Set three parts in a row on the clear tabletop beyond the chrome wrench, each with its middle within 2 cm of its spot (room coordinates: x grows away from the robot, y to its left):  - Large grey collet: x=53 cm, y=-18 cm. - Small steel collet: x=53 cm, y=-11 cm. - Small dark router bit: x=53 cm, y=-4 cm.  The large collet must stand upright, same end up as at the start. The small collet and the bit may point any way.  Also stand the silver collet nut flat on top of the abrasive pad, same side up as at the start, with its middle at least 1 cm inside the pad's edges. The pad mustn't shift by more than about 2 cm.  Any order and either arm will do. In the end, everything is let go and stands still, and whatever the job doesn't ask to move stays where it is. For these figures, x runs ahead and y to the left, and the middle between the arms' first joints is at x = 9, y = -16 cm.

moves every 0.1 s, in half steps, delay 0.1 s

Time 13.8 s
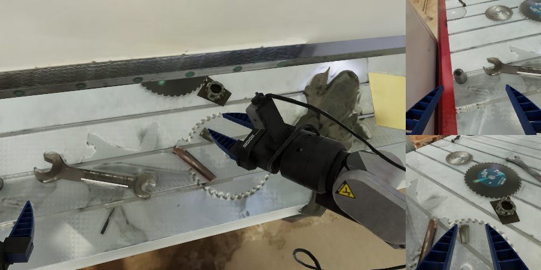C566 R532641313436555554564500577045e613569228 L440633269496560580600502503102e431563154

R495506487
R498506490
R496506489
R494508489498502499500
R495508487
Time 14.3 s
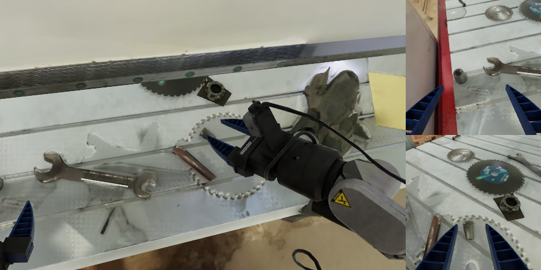C566 R531643310437556554565500576045e611571225 L440633269496560580600502503102e431563154

R496502494
hold
hold
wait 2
R490516507
R484534515
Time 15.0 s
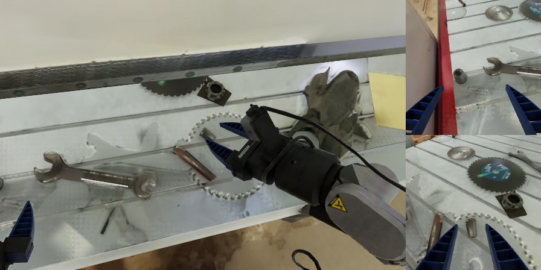C566 R531643309437556554566500576045e610572223 L440633269496560580600502503102e431563154

R483536514
R485534513
R490524507
R495514502
R497506501500500500460
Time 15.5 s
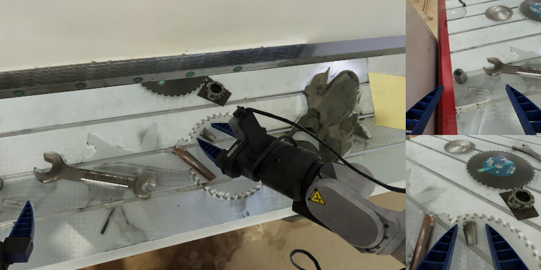C566 R528651312437556554566500575045e607575228 L440633269496560580600502503102e431563154

R497502501500500500460
R498500499500500500471
R500500500500500500479
R500500500500500500479
R500500500500500500479
R500488500
R500476500
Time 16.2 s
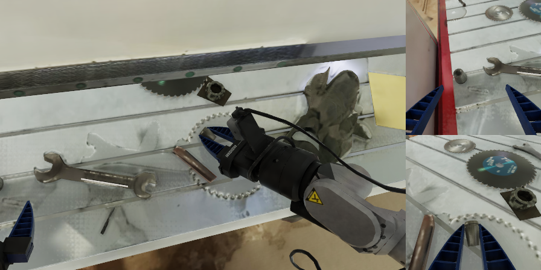C566 R527652312437556554566500576022e606576228 L440633269496560580600502503102e431563154

R501464503
R501458503
R501472503
R499488502
hold
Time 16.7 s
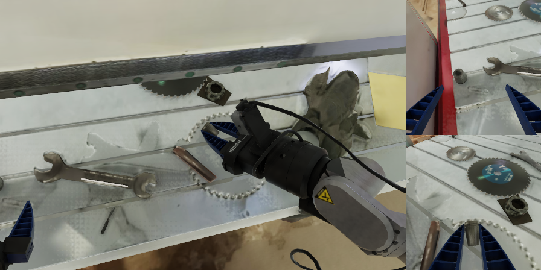C566 R527645312437556554565500576022e607575225 L440633269496560580600502503102e431563154

hold
R501496503
hold
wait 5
R483500508500492500490
R466500517500486500490
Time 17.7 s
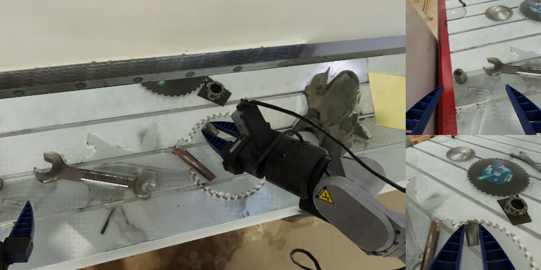C566 R527645312437556554566500575022e607575225 L440633269496560580600502503102e431563154

R448498527501478498490
R439500527500474500490
R436500530503476499490
R435502525503478499490
R429500520500480500490
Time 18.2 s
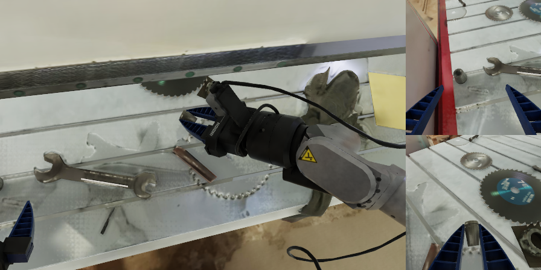C566 R514645319428556541550500587022e605575244 L440633269496560580600502503102e431563154

R430500518501484498490
R426498517502490501490
R428500513500494500490
R427500510
R427498510
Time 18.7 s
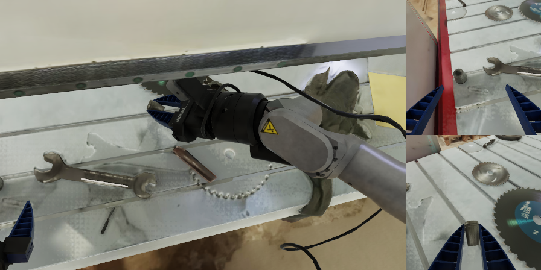C566 R496645323425557534541500591022e594579255 L440633269496560580600502503102e431563154

R426500508
R427502506
R453502502
R460506501
R461512504
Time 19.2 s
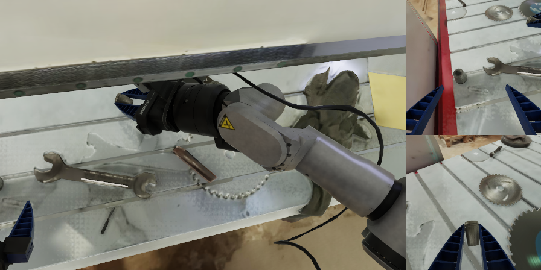C566 R481645325425556534541500591022e582584258 L440633269496560580600502503102e431563154

R455508501
R472504503
R480510500
R483516499
R484518497
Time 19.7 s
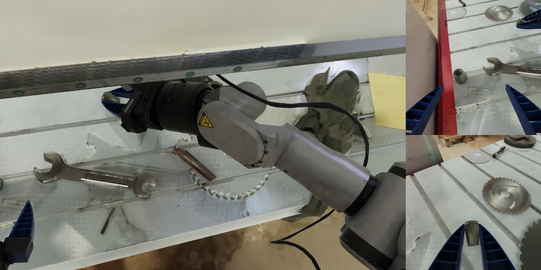C566 R475647326425556534541500591022e576585260 L440633269496560580600502503102e431563154

R487514499
R489512499
R489510499
R490510498
R488508497
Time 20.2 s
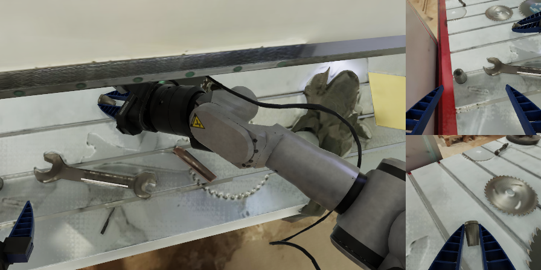C566 R472650327425556534541500591022e572585261 L440633269496560580600502503102e431563154

R488510497
R492506498
R496502498
hold
hold
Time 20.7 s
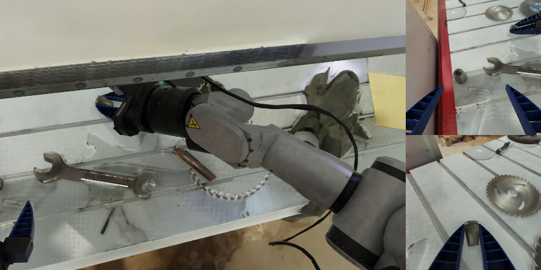C566 R471652327425556534541500591022e571585261 L440633269496560580600502503102e431563154

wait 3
R498500499500500500517
R498500499500500500517
R498498499499500502514
hold
R508486497
R513472495
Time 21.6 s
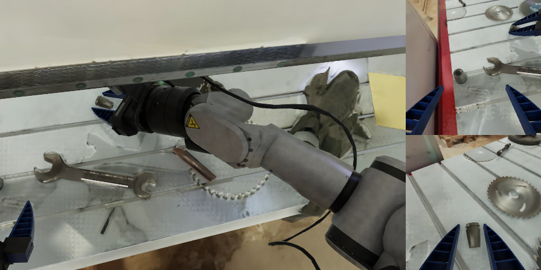C566 R470651326424556533541501591038e571585262 L440633269496560580600502503102e431563154

R525456494
R534450489
R525470494
R510490498
R504500500
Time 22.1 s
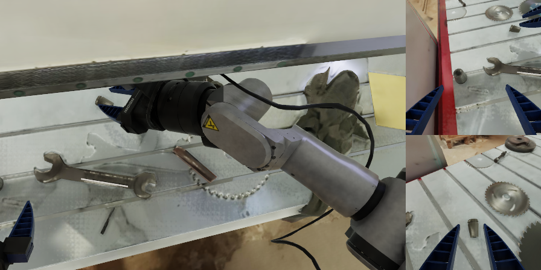C566 R475642324424556533540500592038e578585258 L440633269496560580600502503102e431563154

R505500503
R505502503
R504502502
hold
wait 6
R493500492500500500518 L500500496
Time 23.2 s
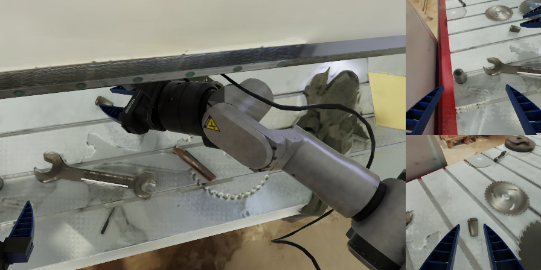C566 R476642324424556533541500591038e578585258 L440633269496560580600502503102e431563153

R483500484500500500518 L502500490
R475496478500498500510 L501500487
R483496485 L502500492
R483496485 L501500494
R481500480 L501498494
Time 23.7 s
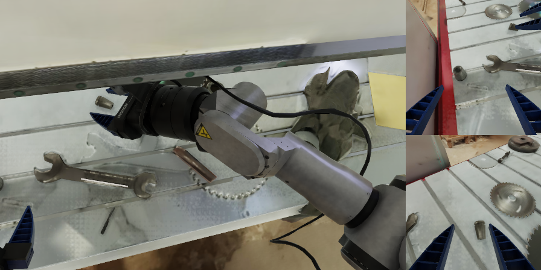C566 R473642321424556533540500592056e576587256 L440633267497560580600502503102e432562152

R474498475 L502500492
R474498475 L502498492
R476496476 L502500492
R478496477 L502500492
R476498476 L501500489
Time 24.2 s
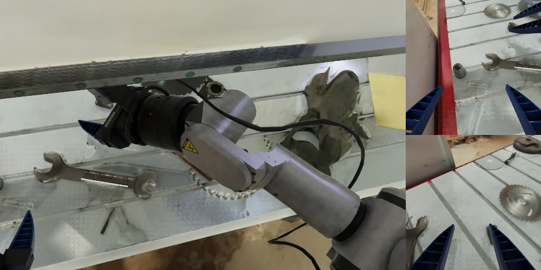C566 R468642316425556534541500591056e573589252 L441633265497560580600502503102e434560151

R474498475 L501500487
R473498472 L501500487500502500500
R476498476 L501500489
R476498476e497500503 L500502487
R476498476499498502500e500498509 L500502487
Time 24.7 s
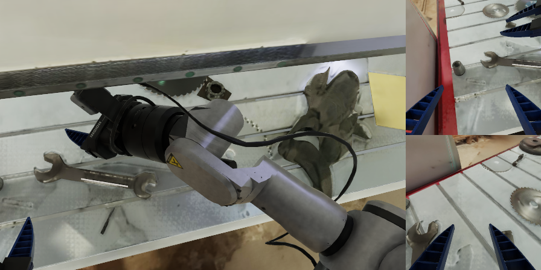C566 R462642311424556534541500591056e569591249 L441632262498560580600502502102e435558149

R474498475502494501500 L501502487
R476498476502494501500 L501502487
R477496478 L501502487
R477498478501494503500 L500502487499500497500
R477498474501492503500e501494516 L500502485
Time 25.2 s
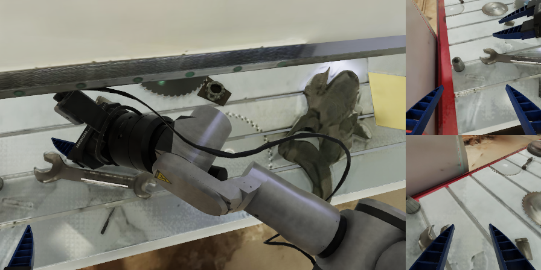C566 R457642306423555532538500592056e568591249 L442632259498560580600502502102e437555147

R477500474502490501500e501494522 L500502485
R478500477502488501500 L502502486
R479500479502492501500 L501500487
R481500480502492501500 L501502487
R476498476501490503500 L501502487
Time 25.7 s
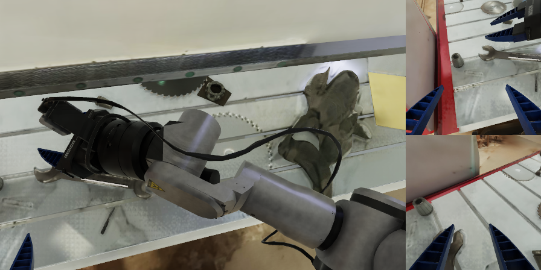C566 R452641301420553527532500595056e567590253 L442632256499560580600501501102e439553146

R478498477501490503500 L500502485
R478500477501490503500 L500502485
R479500479502492501500e496492522 L501502487
R481498480502492501500e496492522 L501500487
R480498477502490501500 L500500487
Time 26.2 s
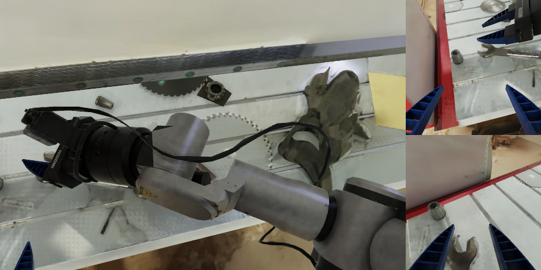C566 R447641296417552522526501597056e566589255 L443632254499560580600501501102e441551145

R480500477502490501500 L500502487
R476498476501490503500 L502502486500502500500
R478496477501490503500 L501502487
R480498477501490503500 L500502487
R479498479501492503500 L501502487
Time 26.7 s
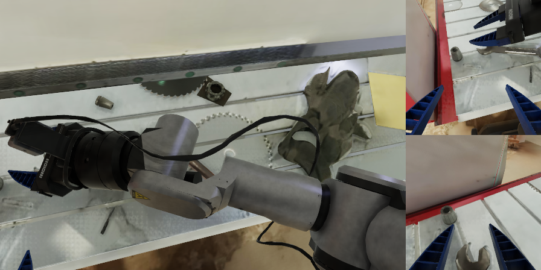C566 R442640290414549515517501599056e564587259 L444632250499560580600500501102e443548143

R481498480502492501500 L501502487
R481496480502492501500 L501502489
R484498482502492501500 L501502489
R486498483499494502500 L500500491
R488500488 L499500493
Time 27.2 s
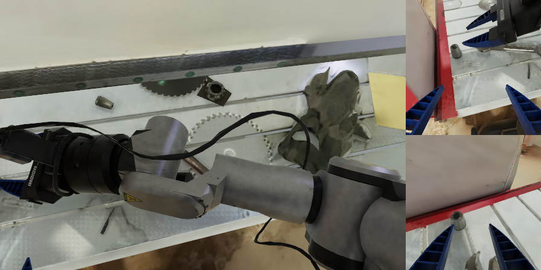C566 R438640287413548510512500599056e561586262 L444632248499560580600500501102e445546143

R488498488502496501500e491492514 L501500494
R489498486e493492515 L501502494
R491500487 L499502493
R492502490 L499502493
R492500490 L501500494
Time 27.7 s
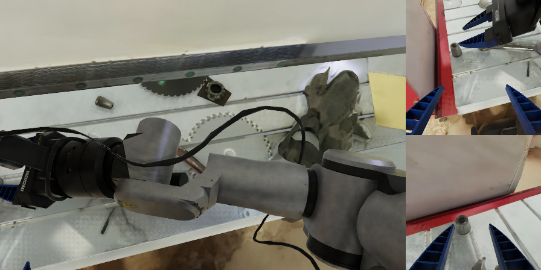C566 R435639284412547509510500600056e560585264 L444632247499560580600500501102e446545142

R493500490500498500500 L501500494
R493498492 L500500496
R492498490 L500500496
R490498489500496500500 L500502496
R492498490e493494510 L500502496
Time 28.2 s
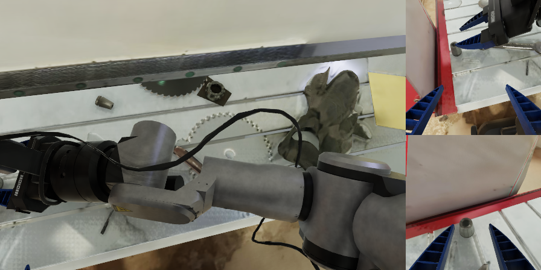C566 R433639282412547508509500600056e558585263 L444632245499560580600500501102e447544142

R493500492 L500502496
R493500490 L501500494
R492500490 L499500493
R492498490499498502500 L498502495
R494498495e496494509 L499502497
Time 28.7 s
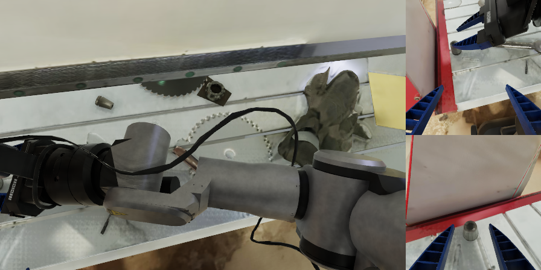C566 R432639280412547507508500600056e557585264 L445632244499560580600500501102e448543142

R497502497
hold
hold
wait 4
R494510499
R487522500
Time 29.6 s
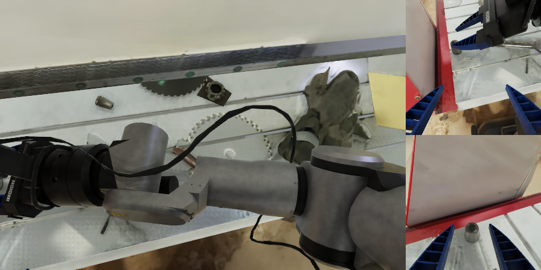C566 R431639280412547506507500600056e556584265 L445633244499560580600500501102e448543142

R481532498
R480536500
R486536498
R490532498
R495522497
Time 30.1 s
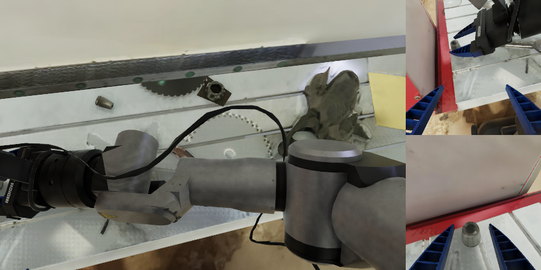C566 R427647280412547506507501600056e549583266 L445633244499560580600500501102e448543142

R496514498
R496504498500498500460
R497500497500498500460
R496498498500500500460
R498500499500500500469
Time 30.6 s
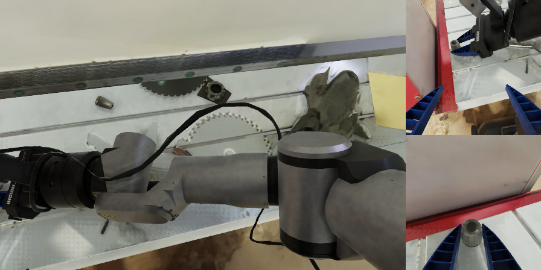C566 R427650280412547506507500600032e547582267 L445633244499560580600500501102e448543142

R499500497500500500469
R499500497500500500469
R499488497
R499478497
R497462501
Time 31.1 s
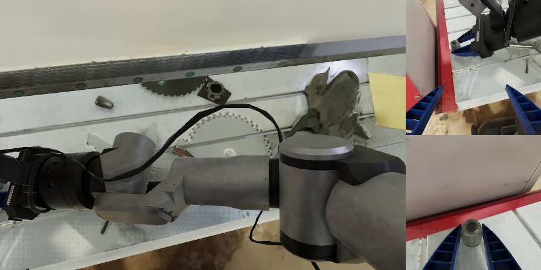C566 R427649280412548506506500600032e548582266 L445633244499560580600500501102e448543142

R497454501
R496468500
R496484500
R497496501
R497494501
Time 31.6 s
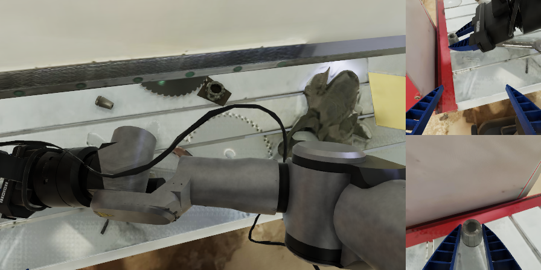C566 R427643280412547506507500600032e551584265 L445633244499560580600500501102e448543142

R497494501
R497496501
R497496501
R497496501
R497494501
R497494501
R497496501
R497496501
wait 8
R513494510500504500490
R528490522500508500490
R545494536500512500490
R555496543500514500490
R558498547498516499490
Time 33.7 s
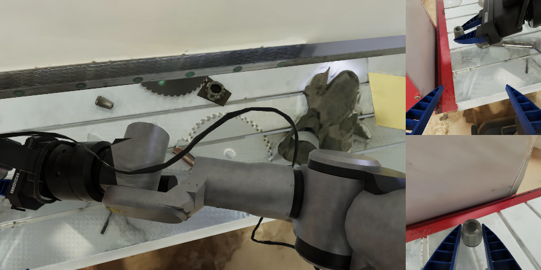C566 R431641284412547510511500599032e555585264 L445633244499560580600500501102e448543142

R556500546498516499490
R557500544500516500490
R559502545500516500490
R559504545500514500490
R559504545500514500490
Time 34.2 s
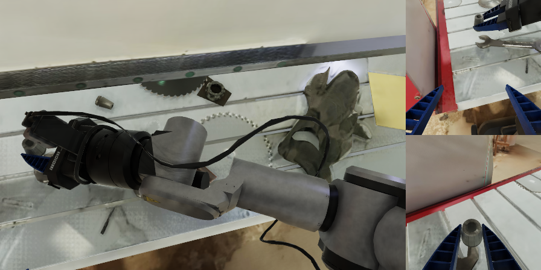C566 R445641296414547522525500597032e567587259 L445633244499560580600500501102e448543142

R558502547500516500490
R557502544500516500490
R557502544500514500490
R557502544500514500490
R558502547501516498490
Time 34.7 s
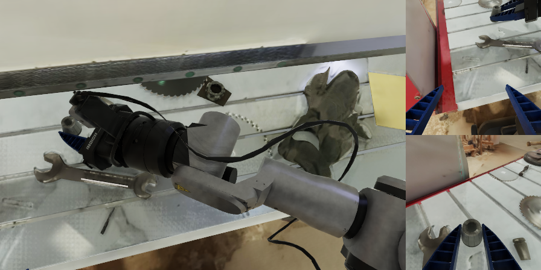C566 R461641308418547534538500592032e576587256 L445633244499560580600500501102e448543142

R559502545501516498490
R557502544498514499490
R557502544500514500490
R558502547500514500490e518500484
R557504544500514500490
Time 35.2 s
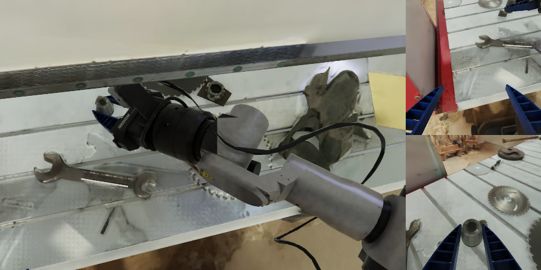C566 R473641319423547543549500587032e581586253 L445633244499560580600500501102e448543142

R538504528500510500490
R532512521
R533516524498502499490
R537520526500504496490
R518512513
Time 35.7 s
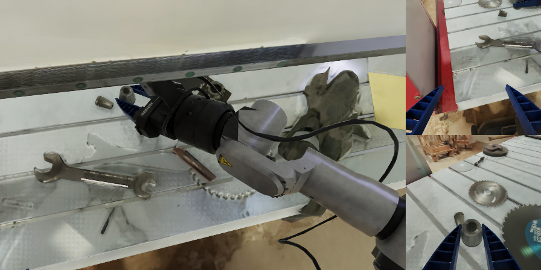C566 R483642327426547548555501583032e585585254 L445633244499560580600500501102e448543142

R512516508
R512522508
R512524503
R508520502
R505516503
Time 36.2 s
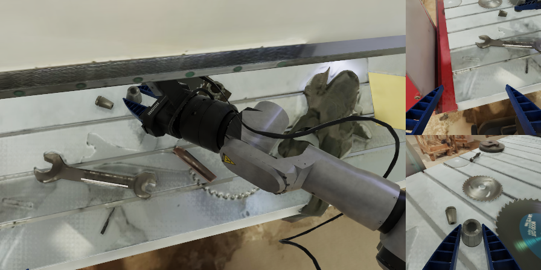C566 R487646329427547549556501583032e586583256 L445633244499560580600500501102e448543142

R505514503
R506514501
R506514501
R506514501
R505510503
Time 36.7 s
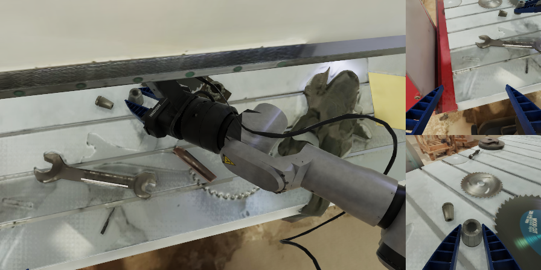C566 R487649330427547549556501583032e585583257 L445633244499560580600500501102e448543142

R504506500
R503504499
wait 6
R502500501500500500519
R502500501502500501519
R500498500500500500515
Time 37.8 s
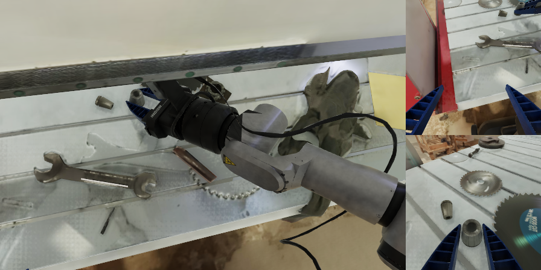C566 R488650330427547549556500583034e585583258 L445633244499560580600500501102e448543142

hold
R503488499
R505478498
R511468496
R515462491
